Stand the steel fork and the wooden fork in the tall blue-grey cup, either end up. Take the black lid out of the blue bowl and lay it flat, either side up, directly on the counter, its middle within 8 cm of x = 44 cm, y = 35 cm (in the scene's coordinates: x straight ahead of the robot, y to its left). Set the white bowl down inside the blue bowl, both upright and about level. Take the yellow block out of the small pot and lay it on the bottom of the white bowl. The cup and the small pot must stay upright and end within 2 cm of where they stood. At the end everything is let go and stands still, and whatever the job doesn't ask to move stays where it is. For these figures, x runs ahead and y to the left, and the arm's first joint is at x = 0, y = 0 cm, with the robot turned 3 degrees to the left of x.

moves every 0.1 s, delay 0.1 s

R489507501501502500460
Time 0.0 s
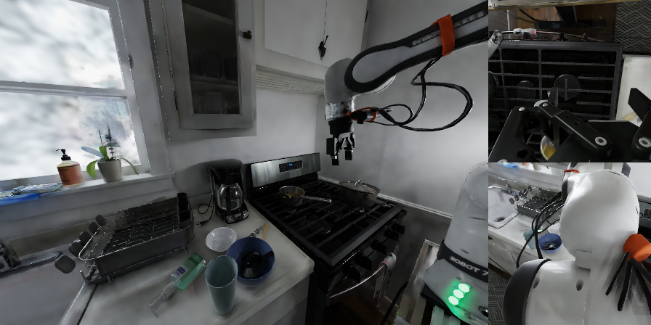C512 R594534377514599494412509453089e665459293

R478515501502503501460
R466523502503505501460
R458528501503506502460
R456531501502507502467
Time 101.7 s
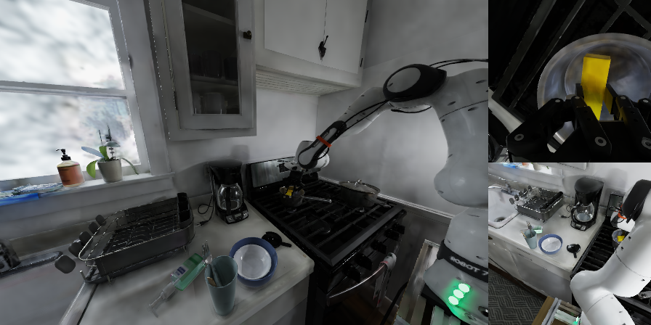C512 R571599456477597512586526457032e642469372

R490450460498519499490
R484462454498518499490
R481473453498516500490
R486483465498512501490
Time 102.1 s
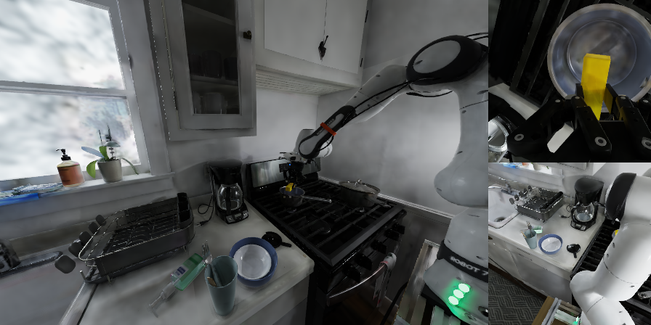C512 R568585447481597514578524442032e640461358

R485488467498510501490
R482491467498510501490
R476491463498511501490
R479492471499508501490
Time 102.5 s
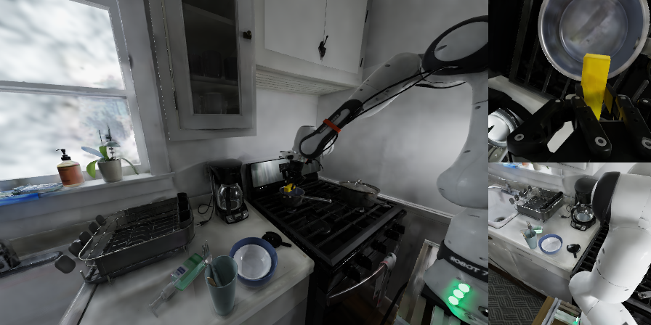C512 R564582438484597515573523435032e638458350

R478492469499507501490
R478493469500507501490
R475494465500508501490
R480495473500506500490
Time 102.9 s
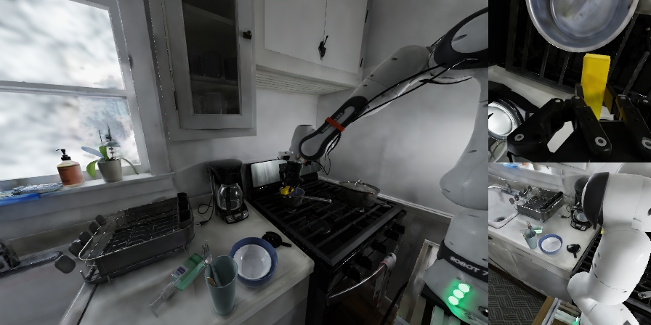C512 R557581426485598515566522428032e636456344

R479496472500506500490
R477497471500506500490
R474498467500506500490
R478497474500505501490
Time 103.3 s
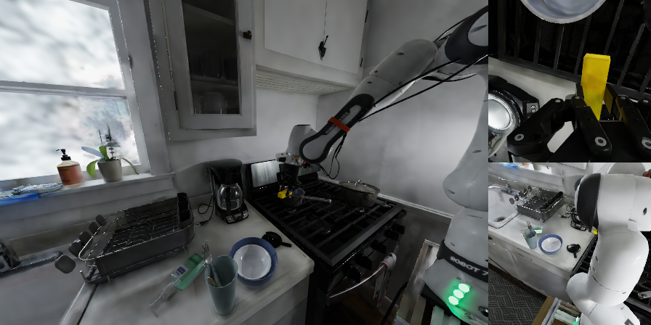C512 R550581416486598516561521424032e634456341

R477497473500505501490
R476498472501505500490
R472499467501505500490
R476499473500504500490
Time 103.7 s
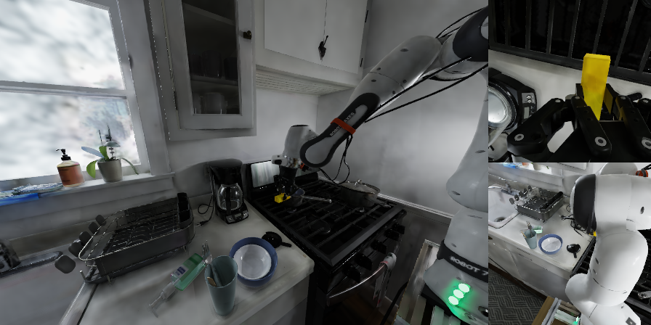C512 R544582407487598517557521420032e633455339

R474500472499504501490
R473501471499505501490
R469502467499505501490
R473503474499504501490
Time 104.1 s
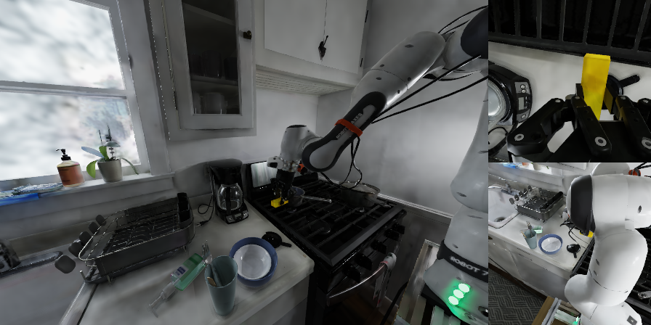C512 R538582398489598518553521418032e632455338

R470504472498504501490
R468506471498505501490
R463507467497506501490
R466505474497504501490
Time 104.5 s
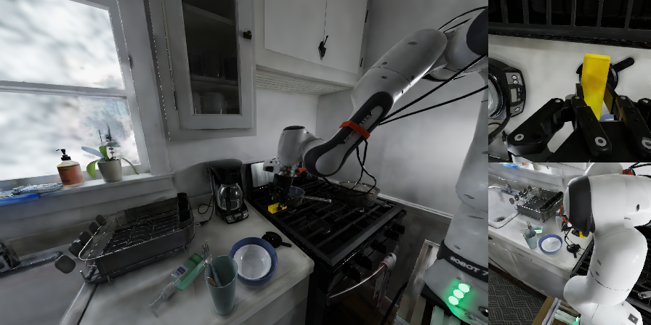C512 R533584388490598520548522415032e630456337

R464506473497505501490
R463508473497506501490
R459510468497507501490
R465508475497505501490
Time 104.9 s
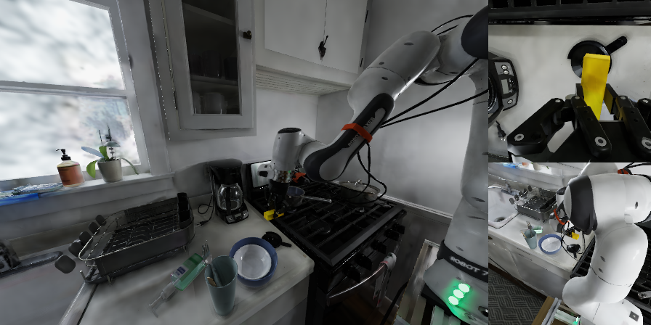C512 R527586379491598520543522413032e627457339

R464511474497506500490
R464513474497507500490
R461516470497508500490
R466514476497506500490
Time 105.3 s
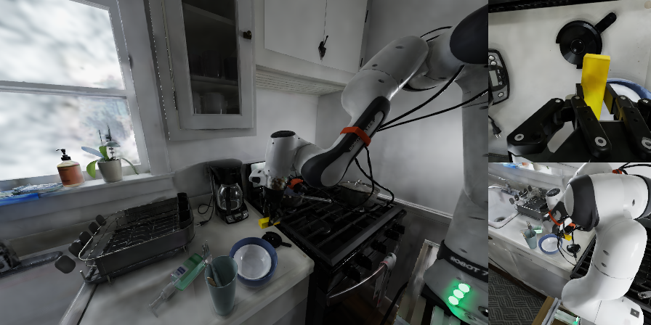C512 R521588371492598520538522410032e623459342

R466517475496508500490
R465521475497510500490
R463525472497511500490
R468522477497508500490
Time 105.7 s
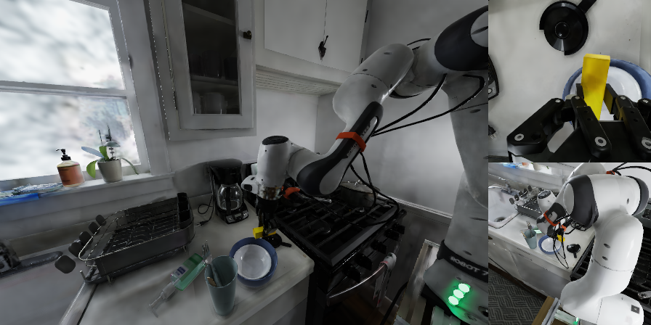C512 R514592361494598520529521407032e616463345

R470529479497510499490
R472534484497513499490
R473537485497514499490
R476533487497511499490
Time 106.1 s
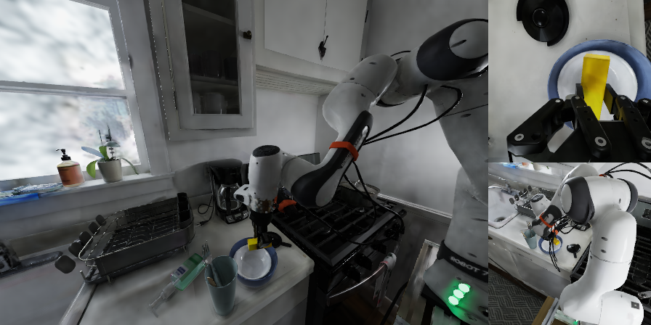C512 R509599354496598519518520404032e609467347

R480532492498508499490
R483529497498505499490
R486526500499504499490
R487524501499503500490
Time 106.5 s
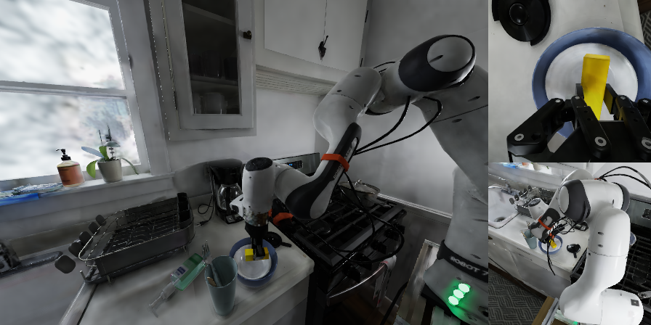C512 R506607352499598518510518402032e603472349

R487521500
R487518499
R487517498
R487517498
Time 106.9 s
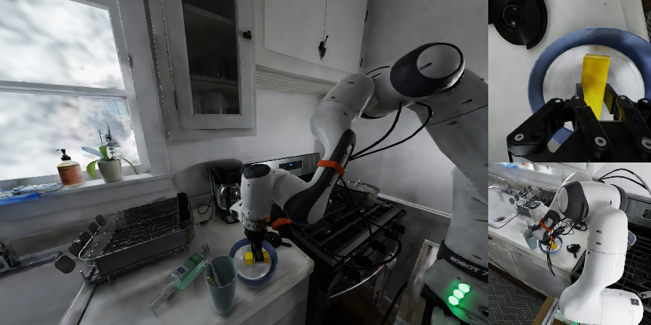C512 R506611352500598519508519402032e600475350

R487518498
R487517498
R486514497
R486512497497500502490
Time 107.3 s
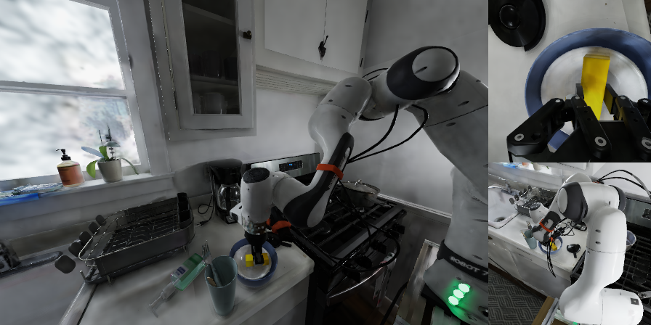C512 R507613352501598519508519402032e599476350

R486510497497499502490
R486509497498499502490
R487509497
R489508498
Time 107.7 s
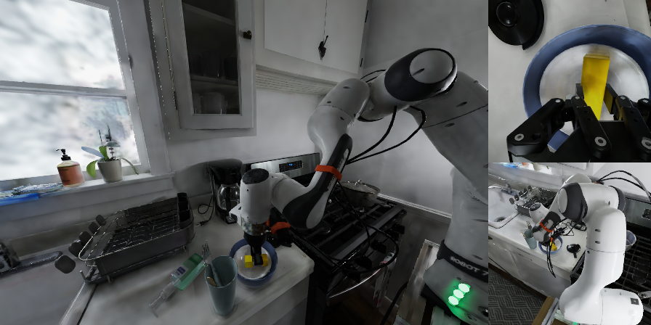C512 R505614352500598519507518402032e598477350

R492506499
R495504500
R498501500
hold
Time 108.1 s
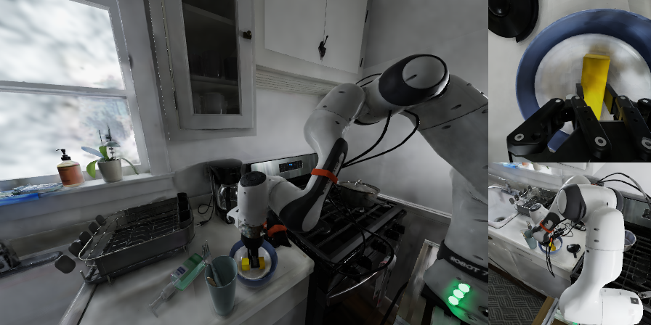C512 R503616352499599517507517402032e596479351

R501498500
R502498500
R502498501
R502498501
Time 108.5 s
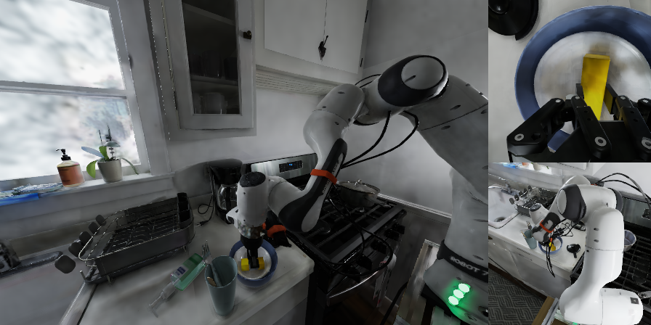C512 R503617352499599517508517402032e596480351

R502498501
R502498501
R502498501
R502498501
R502498500
R502498500
R502498500
R502498500
R503499500
R503499500
R503500499
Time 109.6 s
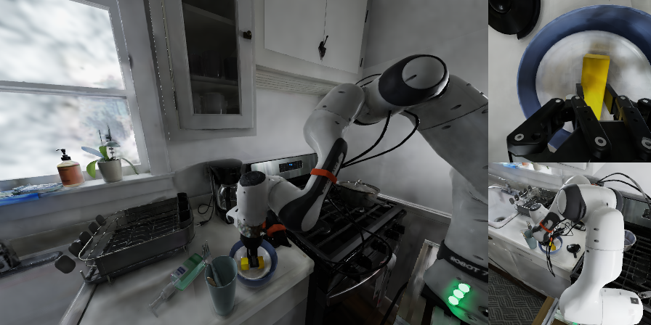C512 R502616352499598517508517402032e596479351

R503500499
R502500500
hold
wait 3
R500500500499501500514
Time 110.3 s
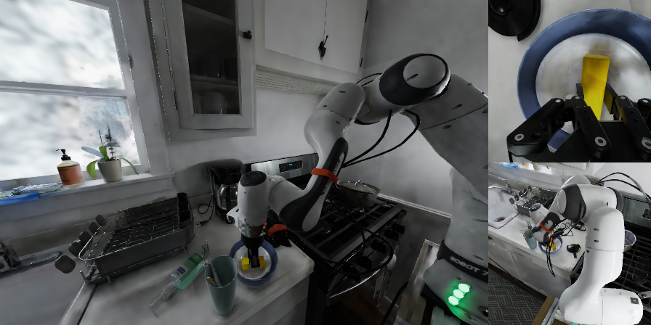C512 R503616352499598518508518402031e597479351

R500500500499501500514
R500500499499501500514
R500500499499501500508
hold
